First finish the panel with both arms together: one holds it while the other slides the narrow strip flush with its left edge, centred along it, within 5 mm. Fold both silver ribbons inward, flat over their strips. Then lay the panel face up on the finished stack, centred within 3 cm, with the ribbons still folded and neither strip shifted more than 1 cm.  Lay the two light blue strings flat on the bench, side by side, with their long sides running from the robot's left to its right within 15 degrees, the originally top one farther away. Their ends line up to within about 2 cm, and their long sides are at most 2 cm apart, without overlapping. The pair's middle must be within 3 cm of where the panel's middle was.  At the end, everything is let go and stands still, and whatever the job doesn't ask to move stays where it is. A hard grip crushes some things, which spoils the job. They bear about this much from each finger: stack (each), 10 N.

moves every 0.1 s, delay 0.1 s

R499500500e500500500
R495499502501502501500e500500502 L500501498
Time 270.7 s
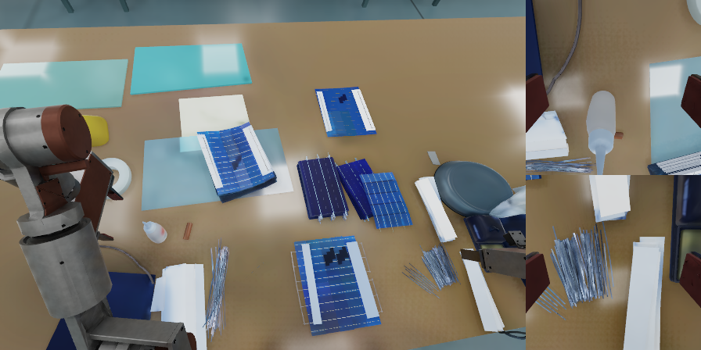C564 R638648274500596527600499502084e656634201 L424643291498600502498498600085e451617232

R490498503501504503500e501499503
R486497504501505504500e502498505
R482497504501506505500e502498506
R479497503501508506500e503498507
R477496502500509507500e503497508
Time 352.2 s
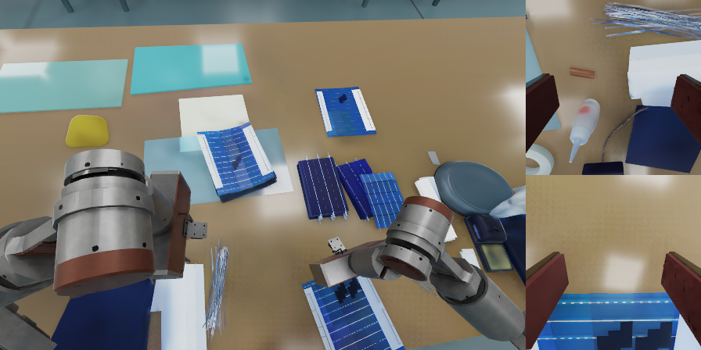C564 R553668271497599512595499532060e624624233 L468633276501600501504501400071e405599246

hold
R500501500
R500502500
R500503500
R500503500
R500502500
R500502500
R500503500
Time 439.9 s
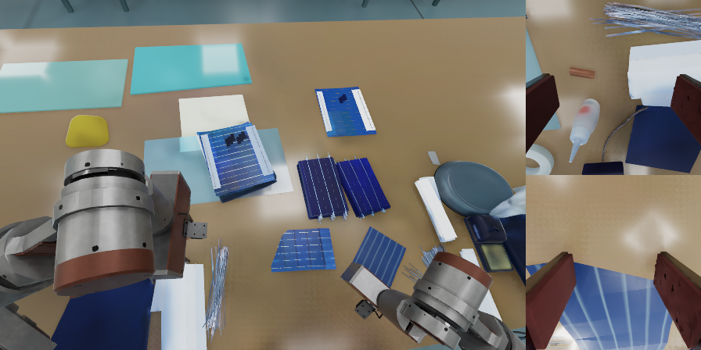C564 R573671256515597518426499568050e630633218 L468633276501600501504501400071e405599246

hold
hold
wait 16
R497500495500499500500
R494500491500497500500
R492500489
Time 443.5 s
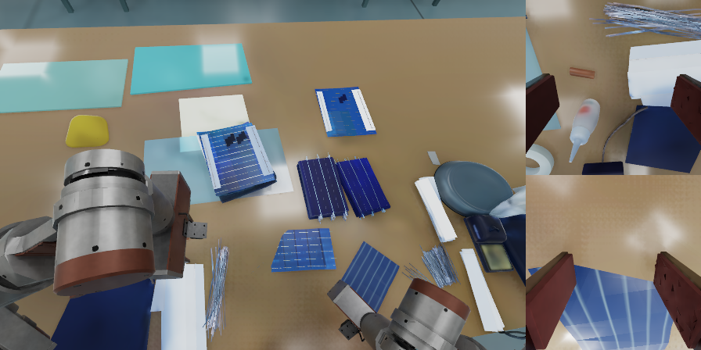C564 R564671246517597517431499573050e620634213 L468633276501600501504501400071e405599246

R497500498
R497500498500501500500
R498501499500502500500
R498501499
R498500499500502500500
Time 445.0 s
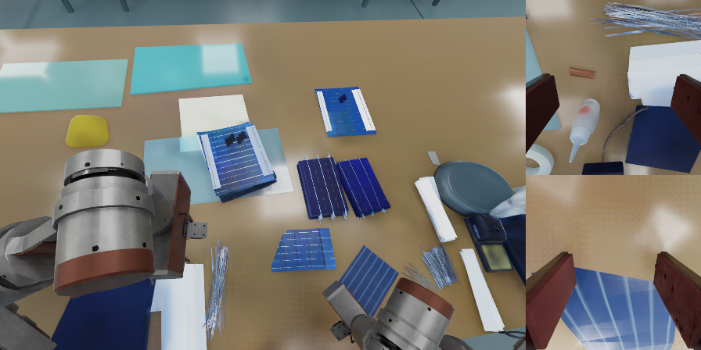C564 R560671244518597514440499580050e615634212 L468633276501600501504501400071e405599246

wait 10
R500493500
R500486500
R499490500
R499497501
hold
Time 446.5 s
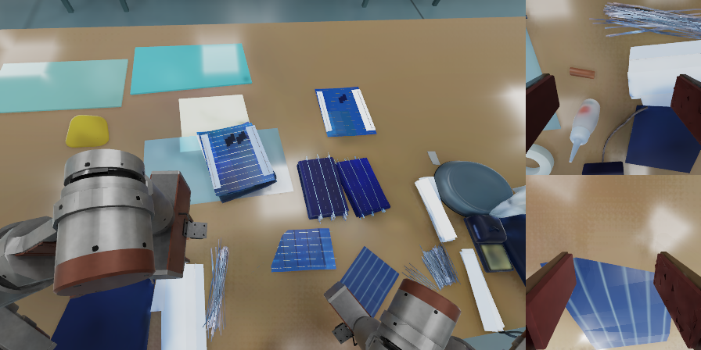C564 R560668244519597514439500580050e615633214 L468633276501600501504501400071e405599246

hold
R504500502496498502500e506500504
R512499508489495507500e519498512
R517494513485494511500e528495518
R514492513489495509500e523495516
R507495507496498504500e511497508
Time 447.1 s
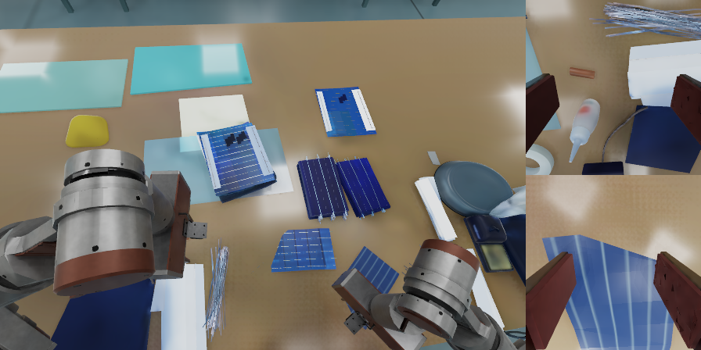C564 R565666248507600498433506574050e621632218 L468633276501600501504501400071e405599246

R502499502
hold
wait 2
R503502503497499503500e507500501
R509503512492496511500e523499504
R514501521490495517500e535498506
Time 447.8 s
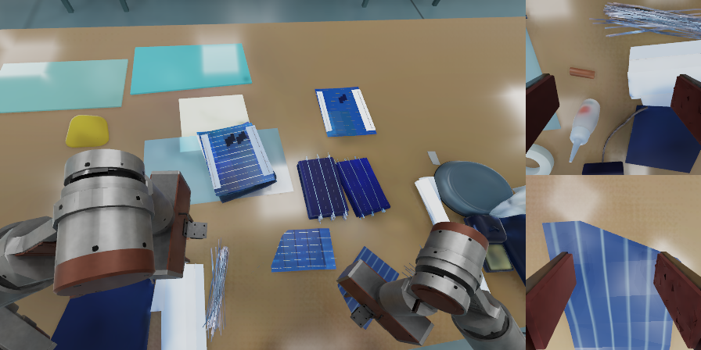C564 R566666249502600493430506571050e625631220 L468633276501600501504501400071e405599246

R513498519493497515500e530497505
R507498509497499507500e514499502
R502500502
hold
hold
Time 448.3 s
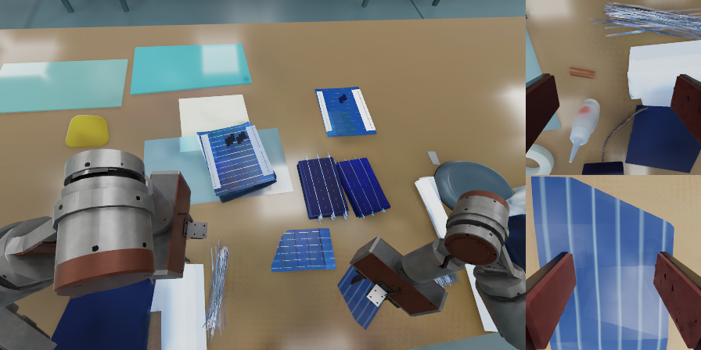C564 R570666255486598484427501569050e635631222 L468633276501600501504501400071e405599246

hold
R499501499500500500512
R499501499500500500512
R499501499500500500505
R499501498
R499501498
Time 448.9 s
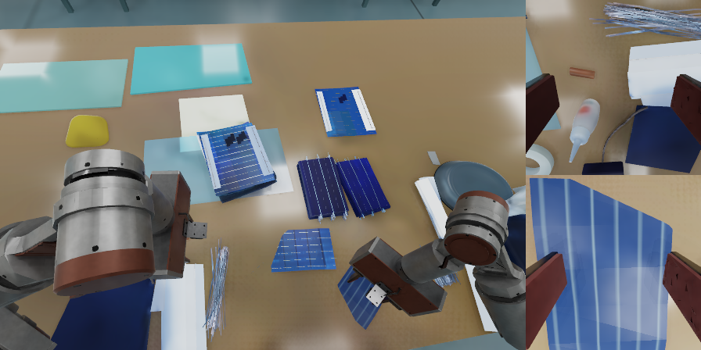C564 R570666255486598484427501568062e635631222 L468633276501600501504501400071e405599246

R499502498
R499502498
hold
R499501499
R499501499
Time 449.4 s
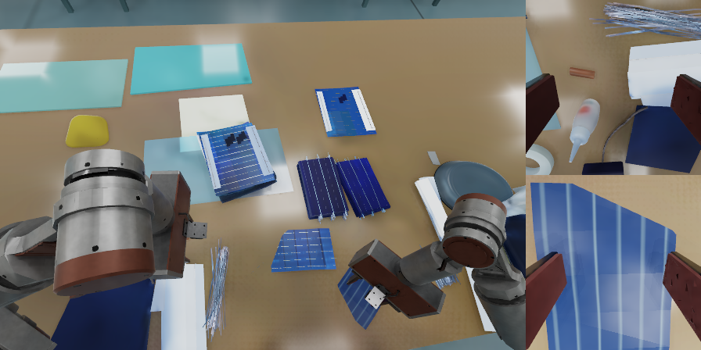C564 R569667254486598484427501568062e635631221 L468633276501600501504501400071e405599246

R499501498
R499501498
R499502498
R499502498501499500500
R499501498
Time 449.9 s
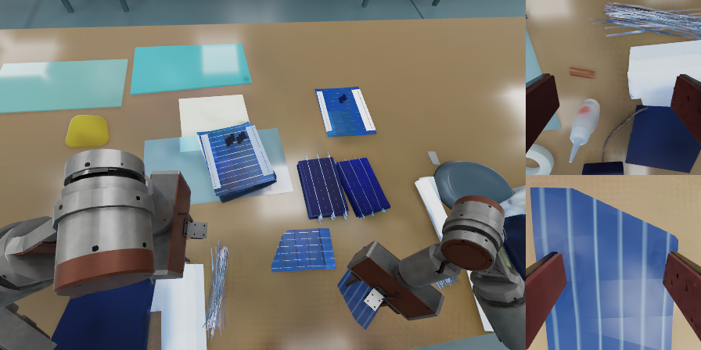C564 R569667253486598484427501568062e635631220 L468633276501600501504501400071e405599246

R499501499
R499501499
R499501499
R499502498
R499502498
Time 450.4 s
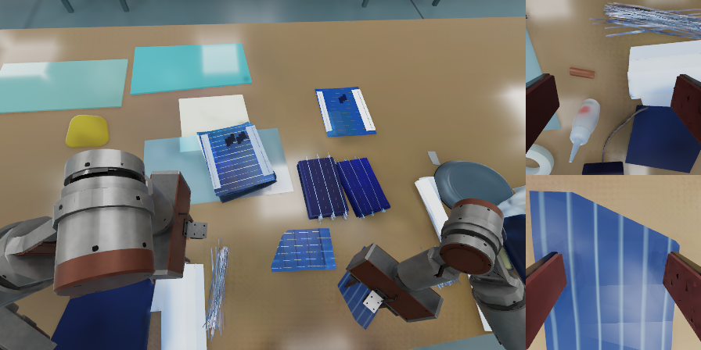C564 R568668252486598485426500568062e635632220 L468633276501600501504501400071e405599246

R499501498
R499501499
R499502498
hold
R499501499
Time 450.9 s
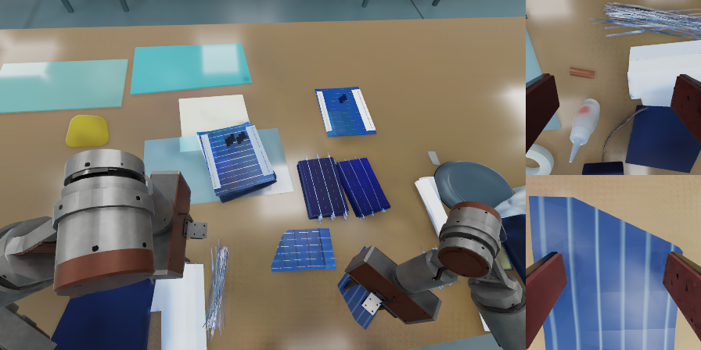C564 R568668251486598485426500568062e634632219 L468633276501600501504501400071e405599246

R499501499
R499501498
R499501498
R499502498500499500500
R499502499
R499501499
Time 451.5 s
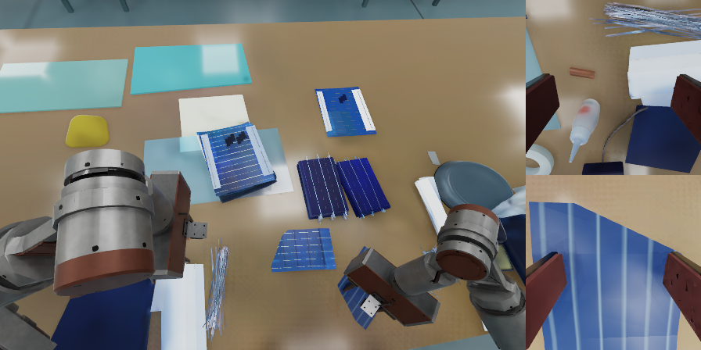C564 R567669250486598485426500567062e634632218 L468633276501600501504501400071e405599246

hold
R500501499
R500502500
R500502500
R500502500
R500502500
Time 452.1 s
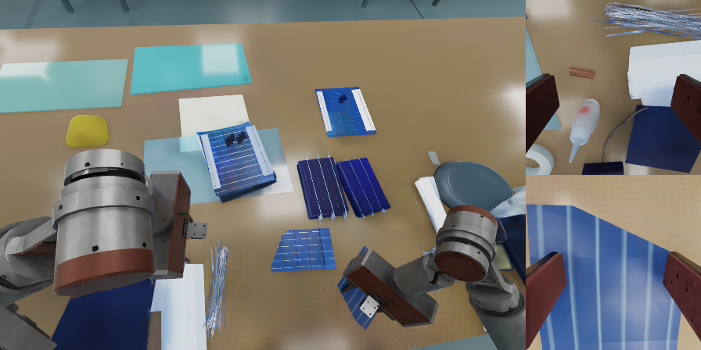C564 R567670250486598485426500567062e634633218 L468633276501600501504501400071e405599246

R500502500
hold
R500502500
R500502500
R500502499
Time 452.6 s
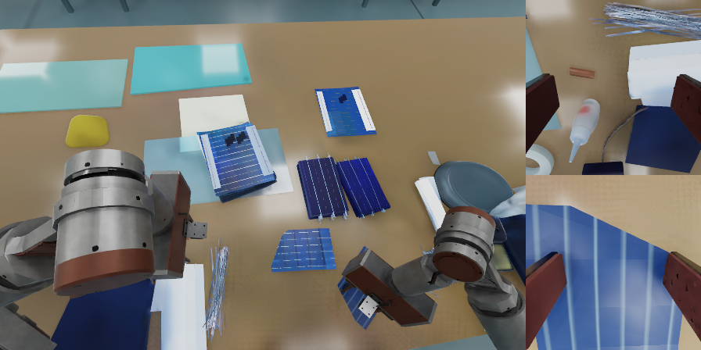C564 R566670250486598485426500567062e634633217 L468633276501600501504501400071e405599246

R500500500
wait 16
R494501500500507500500
R488501500500514500500
R486500499500515500500
R487500499500515500500
R487501499500516500500
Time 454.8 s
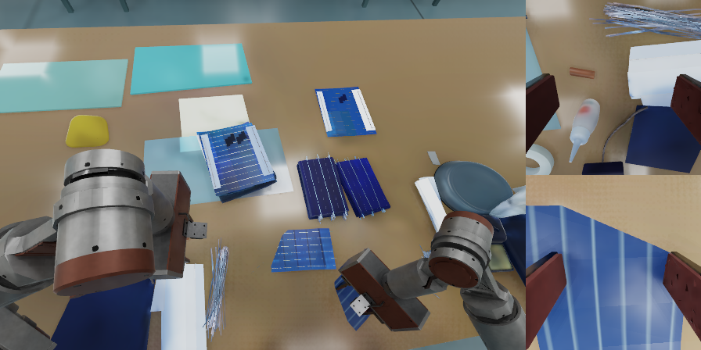C564 R562671250484598488442500581062e629634214 L468633276501600501504501400071e405599246

R487500499500516500500
R487500500500515500500
R488500500500515500500
R488500501500515500500
R488500501500515500500
